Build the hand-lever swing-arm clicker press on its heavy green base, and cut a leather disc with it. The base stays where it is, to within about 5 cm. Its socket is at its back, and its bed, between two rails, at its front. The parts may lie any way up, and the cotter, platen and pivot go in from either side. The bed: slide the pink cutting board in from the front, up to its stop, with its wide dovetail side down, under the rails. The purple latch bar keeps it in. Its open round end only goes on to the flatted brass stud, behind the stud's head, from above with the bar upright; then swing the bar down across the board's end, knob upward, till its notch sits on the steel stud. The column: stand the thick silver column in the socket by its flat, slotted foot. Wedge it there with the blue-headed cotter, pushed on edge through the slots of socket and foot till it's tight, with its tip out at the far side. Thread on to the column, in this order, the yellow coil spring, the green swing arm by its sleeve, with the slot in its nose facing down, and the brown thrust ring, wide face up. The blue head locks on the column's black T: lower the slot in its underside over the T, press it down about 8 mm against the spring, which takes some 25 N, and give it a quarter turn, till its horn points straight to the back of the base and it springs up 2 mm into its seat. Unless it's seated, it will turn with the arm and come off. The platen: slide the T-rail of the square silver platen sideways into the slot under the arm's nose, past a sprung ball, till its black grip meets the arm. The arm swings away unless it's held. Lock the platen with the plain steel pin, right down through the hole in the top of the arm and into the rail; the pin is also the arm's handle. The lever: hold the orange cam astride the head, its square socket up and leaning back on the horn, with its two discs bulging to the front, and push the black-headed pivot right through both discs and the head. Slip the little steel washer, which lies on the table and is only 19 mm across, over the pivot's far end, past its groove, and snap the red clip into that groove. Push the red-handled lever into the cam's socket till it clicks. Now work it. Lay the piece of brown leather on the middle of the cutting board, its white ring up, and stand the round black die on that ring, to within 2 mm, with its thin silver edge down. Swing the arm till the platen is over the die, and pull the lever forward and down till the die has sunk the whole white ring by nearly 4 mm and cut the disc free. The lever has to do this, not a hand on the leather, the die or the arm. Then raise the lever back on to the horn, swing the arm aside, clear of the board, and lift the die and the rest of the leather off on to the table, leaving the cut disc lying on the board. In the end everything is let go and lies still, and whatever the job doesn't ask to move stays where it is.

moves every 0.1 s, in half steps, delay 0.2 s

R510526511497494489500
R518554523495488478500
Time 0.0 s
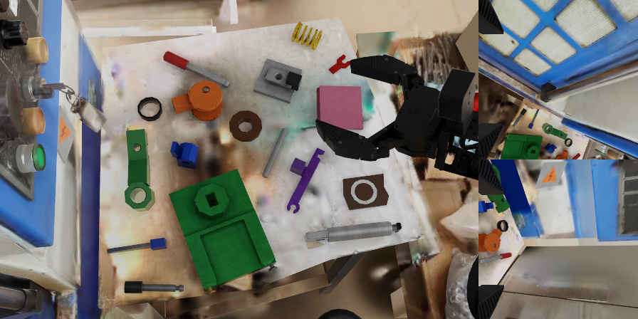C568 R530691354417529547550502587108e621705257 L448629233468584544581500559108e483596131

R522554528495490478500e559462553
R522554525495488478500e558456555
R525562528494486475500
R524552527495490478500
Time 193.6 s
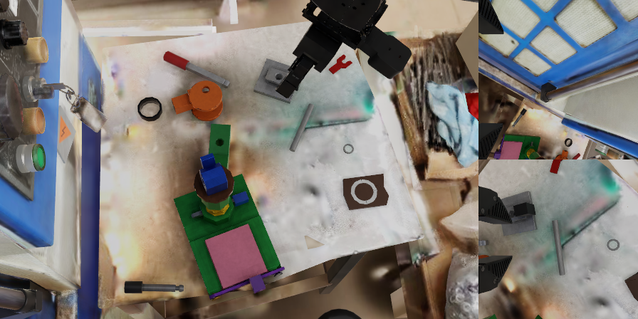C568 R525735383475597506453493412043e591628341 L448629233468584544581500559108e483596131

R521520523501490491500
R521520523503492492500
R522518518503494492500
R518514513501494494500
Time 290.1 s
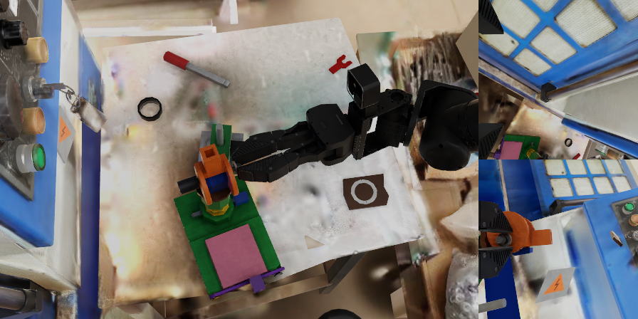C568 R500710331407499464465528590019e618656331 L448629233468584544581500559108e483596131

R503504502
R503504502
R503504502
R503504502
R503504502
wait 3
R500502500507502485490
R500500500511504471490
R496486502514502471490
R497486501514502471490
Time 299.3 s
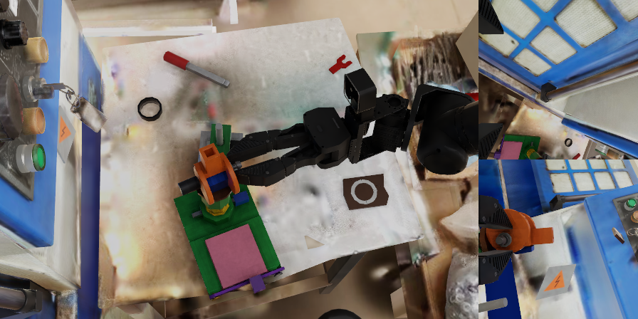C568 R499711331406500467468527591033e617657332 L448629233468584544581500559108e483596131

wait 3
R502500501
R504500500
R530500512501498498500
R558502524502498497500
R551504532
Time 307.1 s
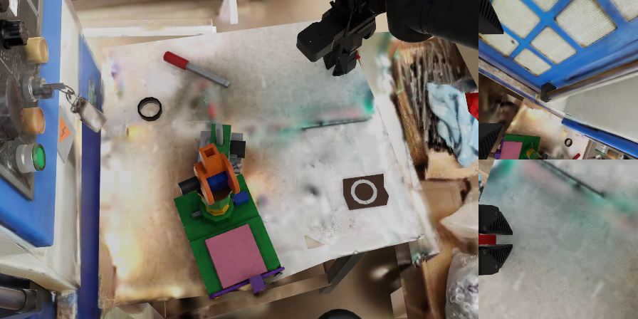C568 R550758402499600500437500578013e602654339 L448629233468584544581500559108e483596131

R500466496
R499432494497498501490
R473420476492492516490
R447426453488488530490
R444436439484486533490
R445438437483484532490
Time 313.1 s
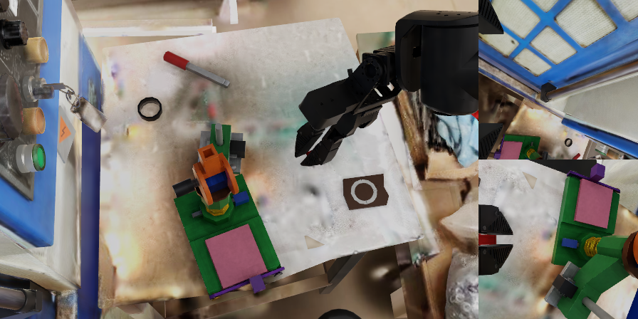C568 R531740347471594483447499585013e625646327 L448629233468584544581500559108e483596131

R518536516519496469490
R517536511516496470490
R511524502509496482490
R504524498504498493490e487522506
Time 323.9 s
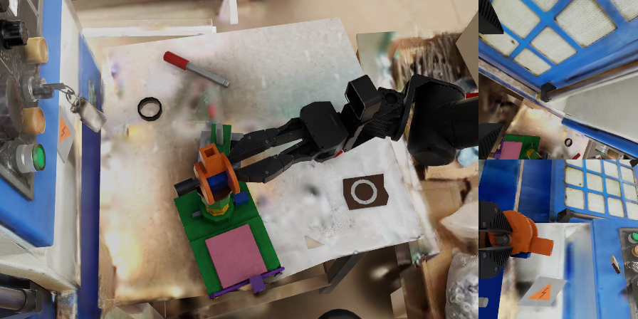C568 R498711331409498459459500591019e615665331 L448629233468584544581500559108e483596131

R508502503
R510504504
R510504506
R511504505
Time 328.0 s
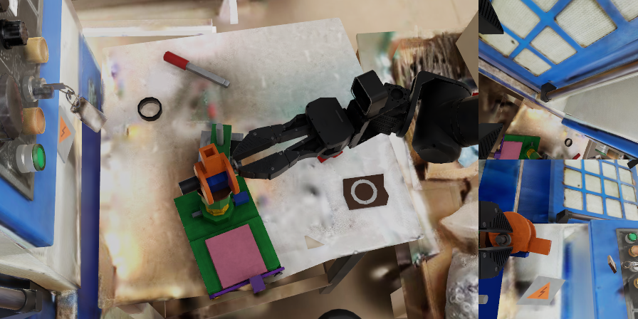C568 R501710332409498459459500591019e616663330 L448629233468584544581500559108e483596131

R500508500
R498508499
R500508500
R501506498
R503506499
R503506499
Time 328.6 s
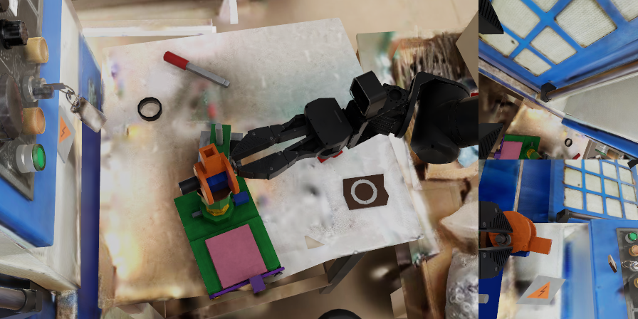C568 R500710332409498459459500591019e616664330 L448629233468584544581500559108e483596131

R503506499
R503506499
R503506499
R502504497
R502504497
R501504498
R501504498
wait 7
R501498498
R499498497
hold
hold
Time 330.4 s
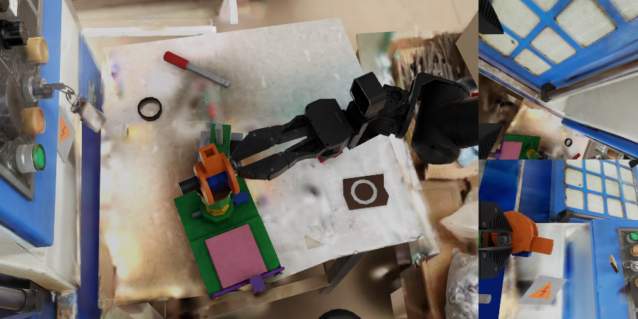C568 R500711332409499459459500591019e616664330 L448629233468584544581500559108e483596131

R497498498
R497498498
hold
R497498498
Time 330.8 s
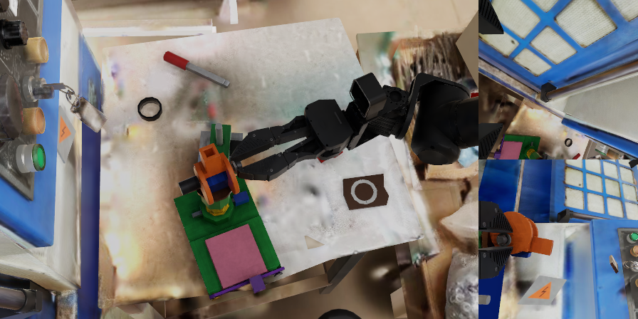C568 R500711331409499459459500591019e616664330 L448629233468584544581500559108e483596131

hold
hold
hold
hold
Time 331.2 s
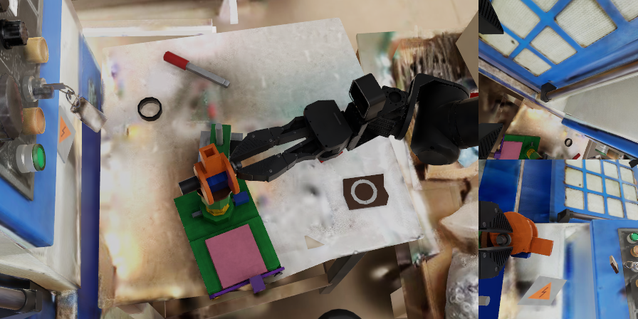C568 R500711331409499459459500591019e616664330 L448629233468584544581500559108e483596131

R497500501
R496500500
R494500499
R494500499
R496498500
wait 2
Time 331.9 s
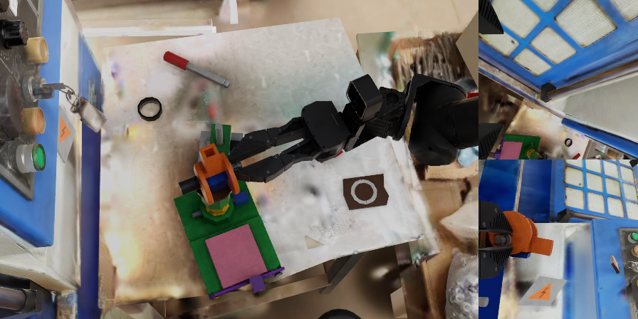C568 R499711331409499459459500591019e616664331 L448629233468584544581500559108e483596131

hold
R500498500500500500517
R500498500500500500517
R499498502502500501514
R499498502502500501506
hold
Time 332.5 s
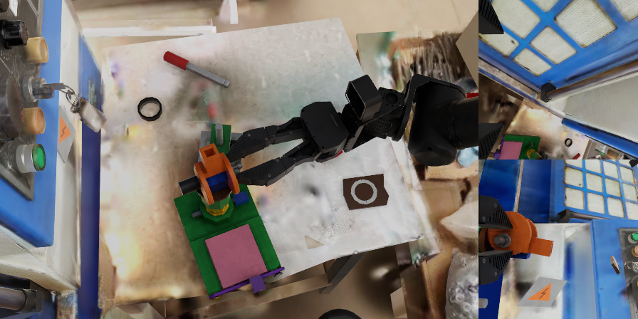C568 R499711330409499459459501591033e616664331 L448629233468584544581500559108e483596131

R500498504
R500498504
hold
R502498504
R504498505
R530502516501500498500
R557506529503500495500
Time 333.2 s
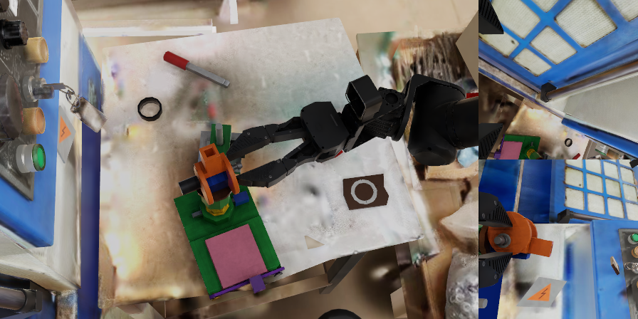C568 R499711330409498459459500591035e616664330 L448629233468584544581500559108e483596131

R553510528504502493500
R539522520509500482500
R533532516515496469500
R532528520518496467500
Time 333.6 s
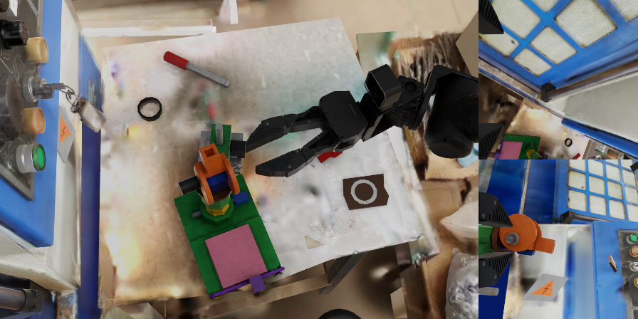C568 R508713335409506458458500591035e620659329 L448629233468584544581500559108e483596131

R527518521521498471500
R525518520521498471500
R525516520521496471500
R524516522522496469500
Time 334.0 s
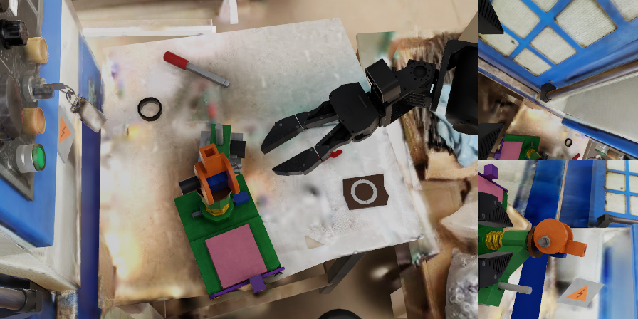C568 R515721338416534458455499589035e625650327 L448629233468584544581500559108e483596131

R524518522522498469500
R522516521521496471500
R523518519519496469500
R523518519519496469500
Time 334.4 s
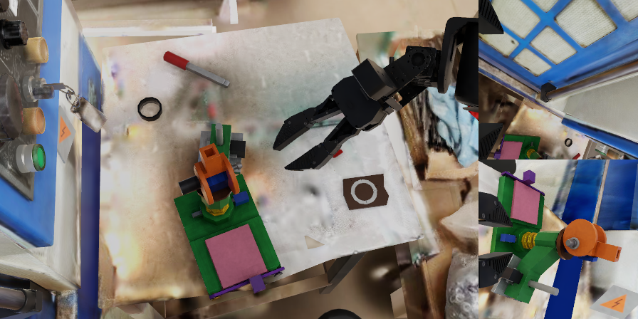C568 R521727341429559463452497588035e629643325 L448629233468584544581500559108e483596131

R523518517521496471500
R523518517521496471500
R523518517519496469500
R523518517519494469500
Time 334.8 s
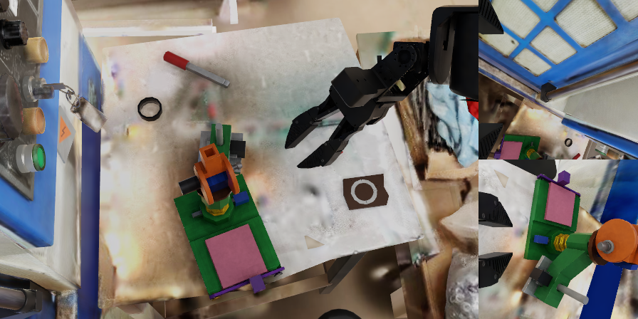C568 R527734345446579471449497586035e629641324 L448629233468584544581500559108e483596131

R519518514519494469500
R519520514519496469500
R519520514519494469500
R507508504511496483500
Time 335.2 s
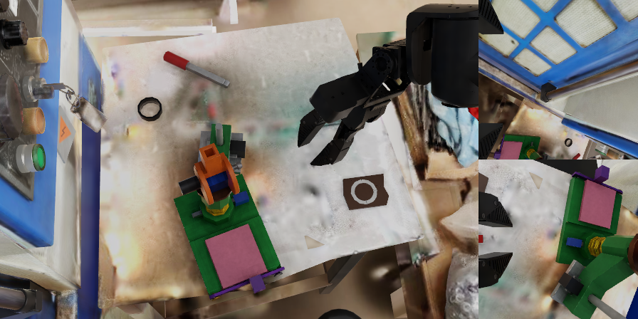C568 R534739349469593483447498585035e627642326 L448629233468584544581500559108e483596131

R503506502508498486500
R514512511512498481500
R509512508511496483500
R503506502506498490500
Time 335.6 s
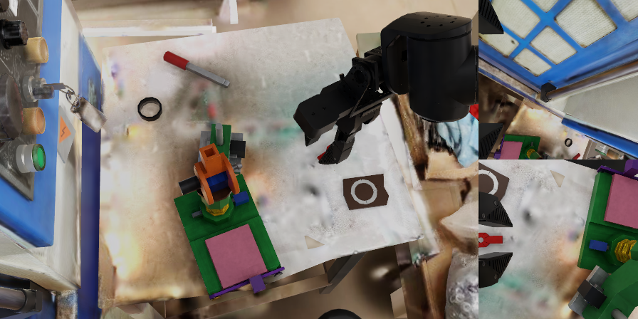C568 R538743351484598491445499583035e624646329 L448629233468584544581500559108e483596131

R503506499505498492500
R507506504506498490500
R506508501505498492500
R507510500504498490500
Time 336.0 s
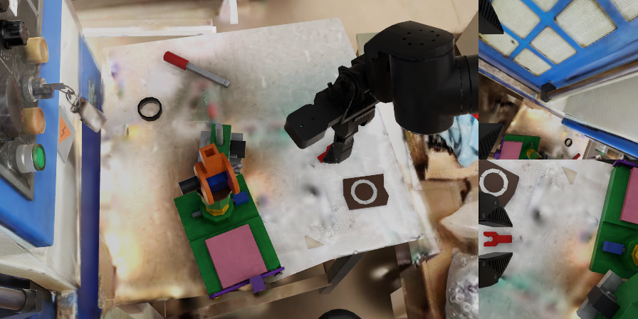C568 R539744353492600496444499583035e621649331 L448629233468584544581500559108e483596131

R512512500505498489500
R511514497505498489500
R508510495503498492500
R504506493
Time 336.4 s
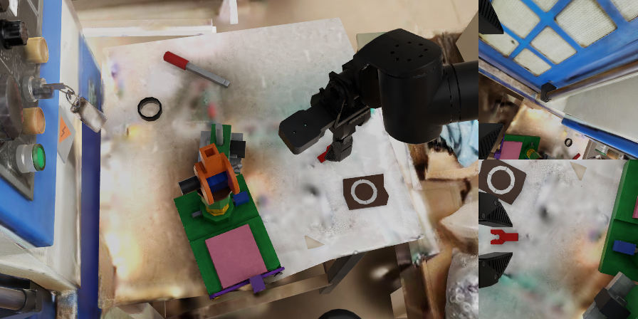C568 R541746354499600501443499582035e618651332 L448629233468584544581500559108e483596131

R503504495
R503504495
R504504498
R504502498
R502502497
R504502498
R504502498
R504504498
R504504498
R504502498
R504502498
R504502498
R504522498498502499491
R504536498498502499491
R505540496497502498493
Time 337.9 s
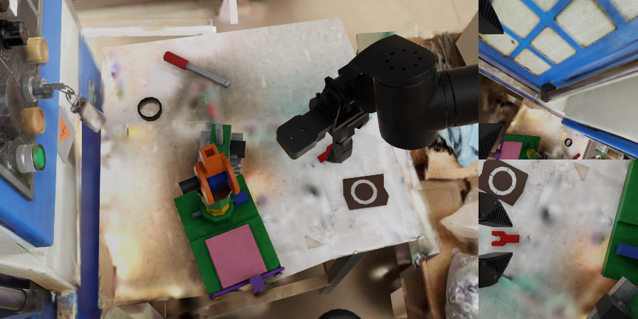C568 R541747354499600501443499582033e617653332 L448629233468584544581500559108e483596131

R506532499
R506526499
R504522498
R502520497
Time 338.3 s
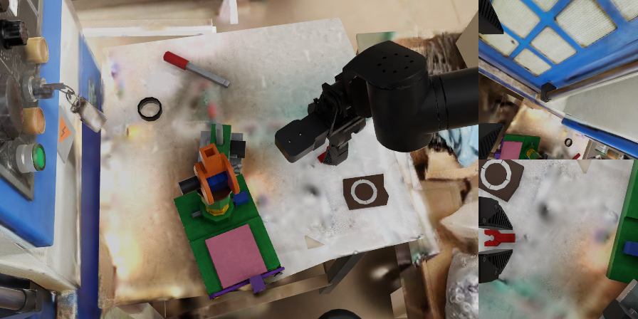C568 R541753354500600500443500582027e616655333 L448629233468584544581500559108e483596131

R502518497
R504518498
R504514498
R505512496
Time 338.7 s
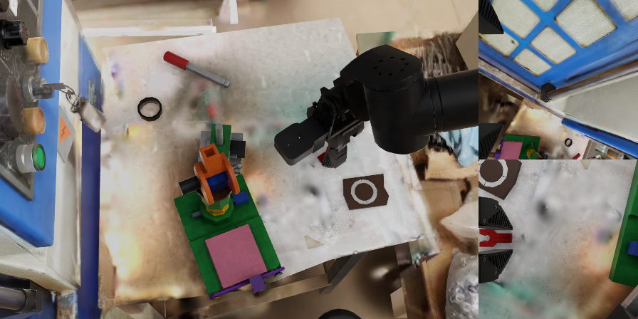C568 R541756354500600500443500582026e615656333 L448629233468584544581500559108e483596131

R502510497
R502508497
R502506497
R504504498
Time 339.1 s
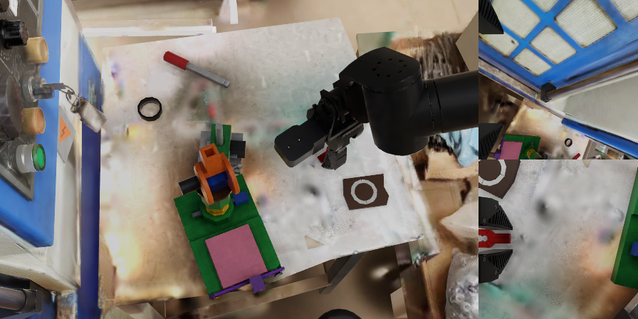C568 R541757354500600500443500582026e615657333 L448629233468584544581500559108e483596131

R504504498
R504504498
R504504498
R504504498
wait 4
R498500499499500502493
R497502498499500502493
R500500500500500500488
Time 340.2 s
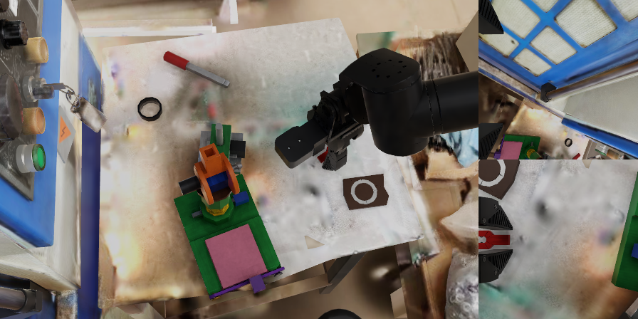C568 R541758353500600499443500582025e615657333 L448629233468584544581500559108e483596131

R501500498500502500491
R501500498500502500493
hold
hold
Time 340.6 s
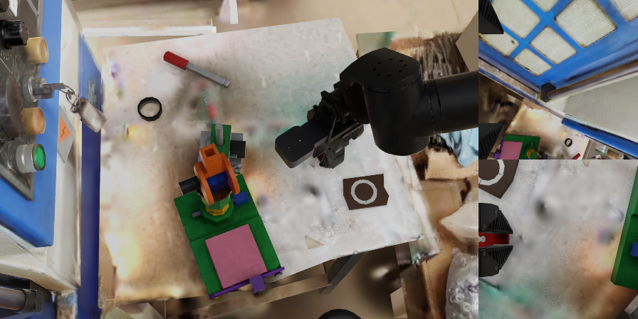C568 R541758354499600500444500583015e615657333 L448629233468584544581500559108e483596131

hold
hold
R499500497498500499487
R499502497498500499487
R499502497500500500488
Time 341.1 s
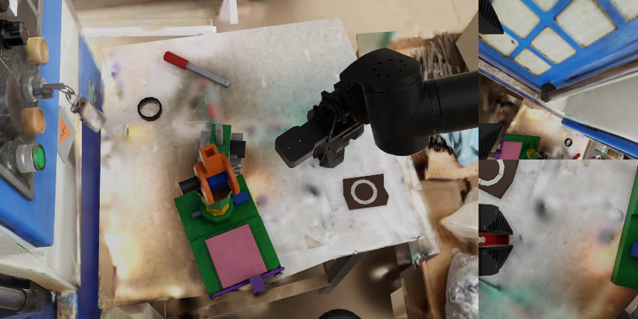C568 R541758354499600500444500583014e615657333 L448629233468584544581500559108e483596131

R499500497500500500488
R499500497500500500488
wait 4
R499468497
R498436496499500502490
R476424501493502519490
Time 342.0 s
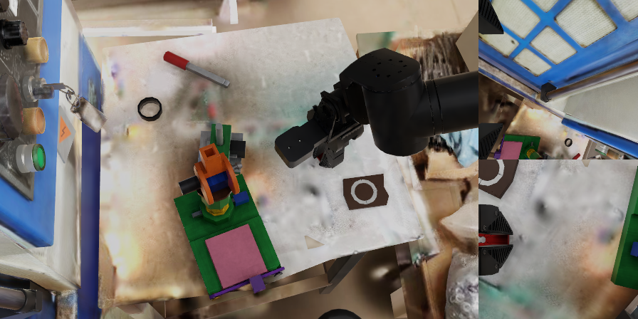C568 R542757352501600498444502583014e617655332 L448629233468584544581500559108e483596131

R463430498487504532490
R466438502486506534490
R466444502486506534490
R467446500486506534490
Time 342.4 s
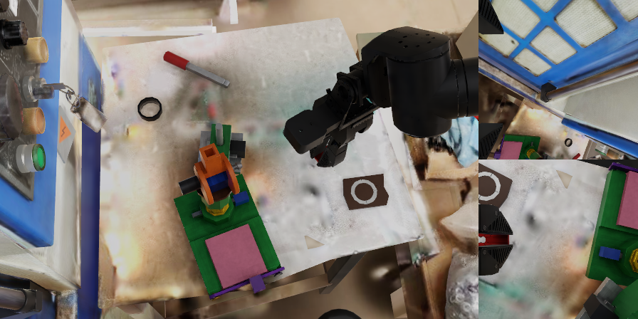C568 R537744348483598488445501583014e622647329 L448629233468584544581500559108e483596131

R469446500486506534490
R471450498484506533490
R474456493483504532490
R474456493483504532490
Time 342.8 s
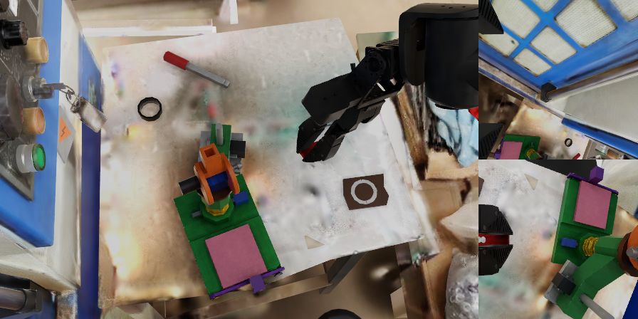C568 R529733346459588477448498585013e628641325 L448629233468584544581500559108e483596131

R475456491483506532490
R475456491483506532490
R476458490483506532490
R475460491483506532490
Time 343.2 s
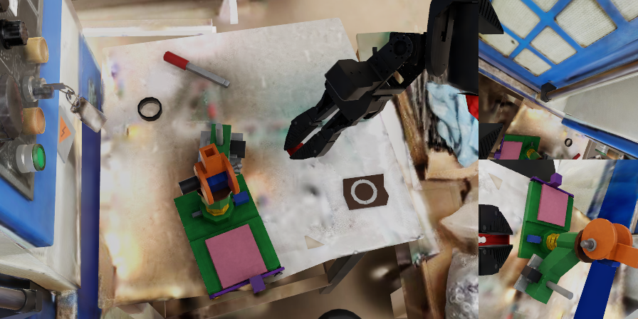C568 R522723342439572467451498587013e630639323 L448629233468584544581500559108e483596131

R474462489481506531490
R472460487481504531490
R474460486483504532490
R475460484482504533490
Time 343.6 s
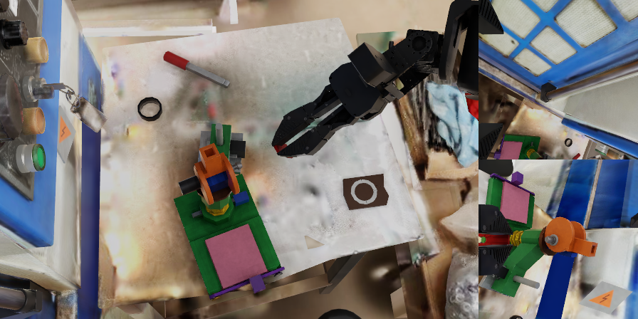C568 R516714340422550461454499589013e630640323 L448629233468584544581500559108e483596131

R473462483480504532490
R473462483481504531490
R473460483483504532490
R470462484483504532490
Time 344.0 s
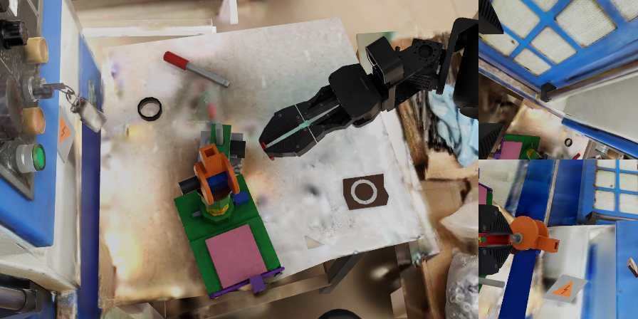C568 R510704336412523459457500590014e628645325 L448629233468584544581500559108e483596131

R468464483480504532490
R476482485488502519490
R484502488497500505490
R489500495
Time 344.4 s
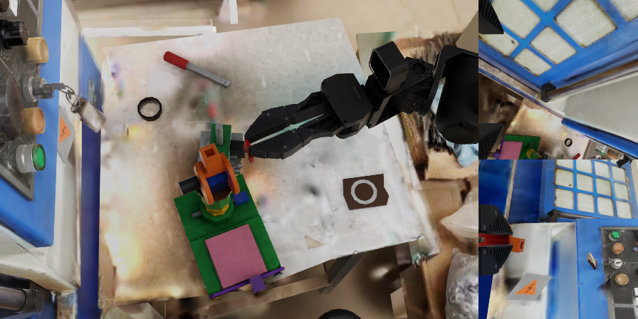C568 R504697333409500460460503591014e624651328 L448629233468584544581500559108e483596131

R489502495499498502490
R487502494
R486500496501500503490
R491498499
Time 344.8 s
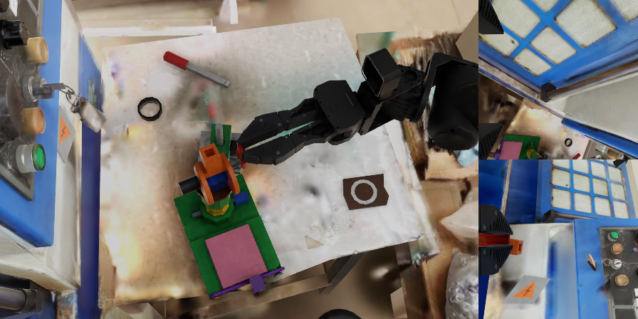C568 R502697332409499459459503591014e623654329 L448629233468584544581500559108e483596131

hold
hold
hold
hold
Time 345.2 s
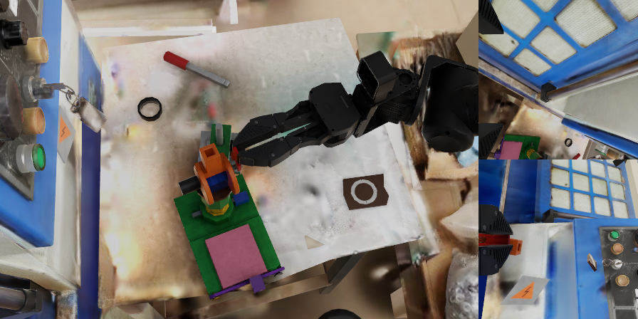C568 R501697332409498459459503591014e622655329 L448629233468584544581500559108e483596131

R500502500
R498504499
R498508499
R498508499499500497490
R498510499
R500508500
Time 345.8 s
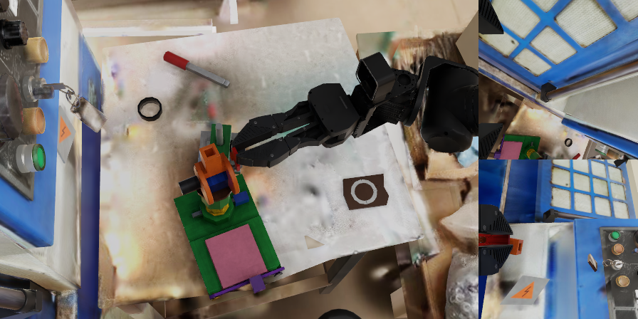C568 R500699332409499460460503591014e621655329 L448629233468584544581500559108e483596131

R500510500
R501512498
R501508498
hold
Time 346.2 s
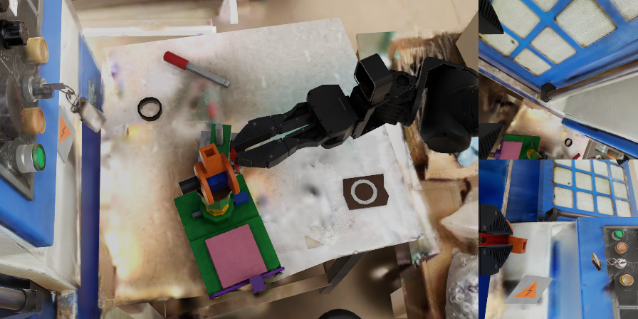C568 R500700332409499460460503591014e621656330 L448629233468584544581500559108e483596131

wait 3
R501504498
R501508498
R499510497
R499510497
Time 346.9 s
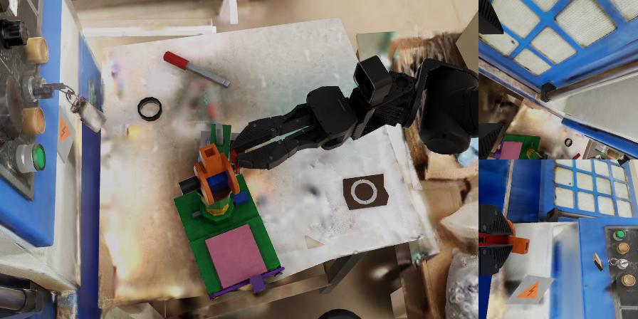C568 R500701332409499460460503591014e620657330 L448629233468584544581500559108e483596131

R501506498
hold
hold
hold
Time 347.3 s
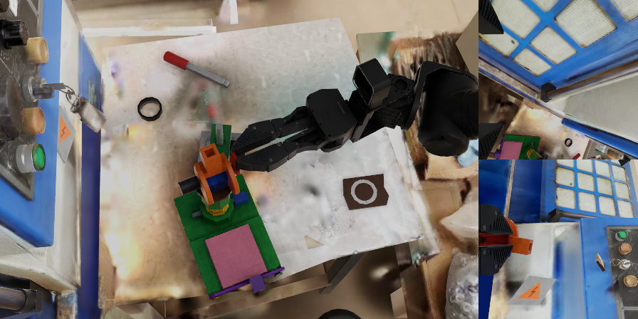C568 R500702331409499459459503591014e620657330 L448629233468584544581500559108e483596131

hold
R500506500
R500510500
R500514500499502502490
R501514498
R501510498
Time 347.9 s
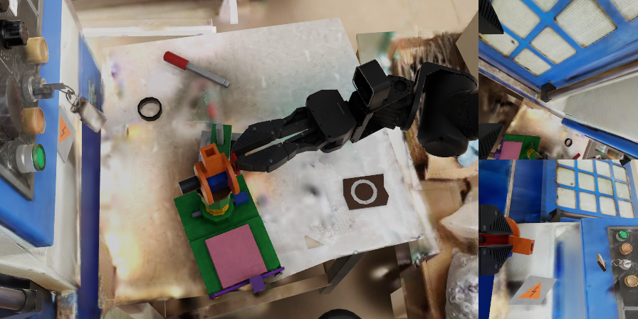C568 R500703331408498460460502592014e620658330 L448629233468584544581500559108e483596131

hold
hold
hold
R500500500
